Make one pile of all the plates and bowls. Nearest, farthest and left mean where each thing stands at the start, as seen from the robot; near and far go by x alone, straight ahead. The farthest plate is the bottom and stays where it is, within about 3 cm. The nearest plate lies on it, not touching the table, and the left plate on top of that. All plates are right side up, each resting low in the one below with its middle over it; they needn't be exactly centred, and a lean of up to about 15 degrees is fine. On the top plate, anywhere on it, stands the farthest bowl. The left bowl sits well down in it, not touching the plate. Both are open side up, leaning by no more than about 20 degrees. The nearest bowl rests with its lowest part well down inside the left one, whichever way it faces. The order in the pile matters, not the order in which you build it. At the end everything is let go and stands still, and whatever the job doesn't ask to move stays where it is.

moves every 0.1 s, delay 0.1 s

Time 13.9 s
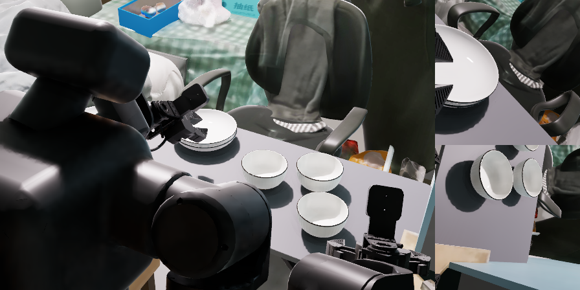C535 R570684422520560577597498476108e503669315 L481695542531555577549561437025e393669451

L434509511500487502500
L435507512501487502500
L433509512500487502500
L439511513500489502500
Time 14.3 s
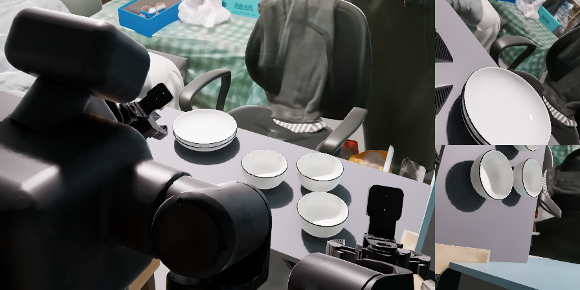C535 R570684422520560577597498476108e503669315 L455697546515554583559562448025e383671446

L444513515500491502500
L459516515499494502500
L468519516499495501500
L482518511e498502494
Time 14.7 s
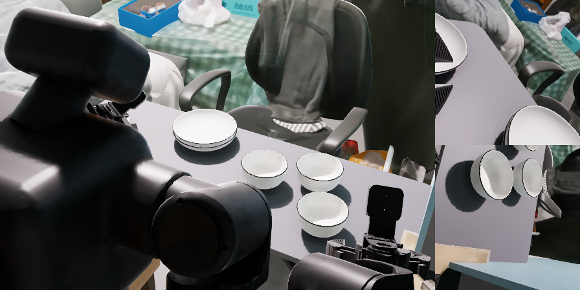C535 R570684422520560577597498476108e503669315 L437700553506553584562564455025e377672442

L488517507
L496512502
L497508499
L499505498
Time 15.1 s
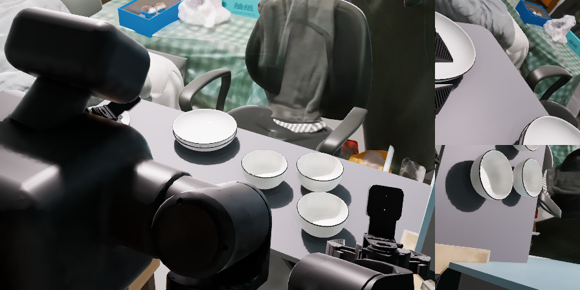C535 R570684422520560577597498476108e503669315 L434703556505553584563564456025e376672441

L499505498
L499505498
L499505498
L499504498
L499503498
L500502499
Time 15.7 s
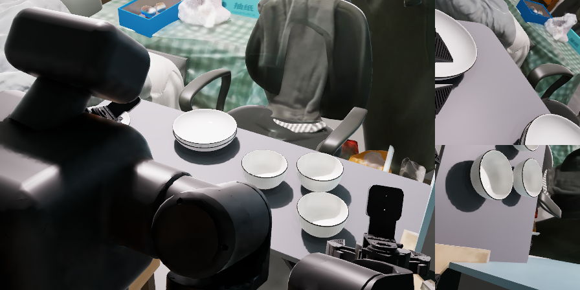C535 R570684422520560577597498476108e503669315 L434704555505554584563564455025e376672441

hold
hold
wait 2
L499503503
L498506506
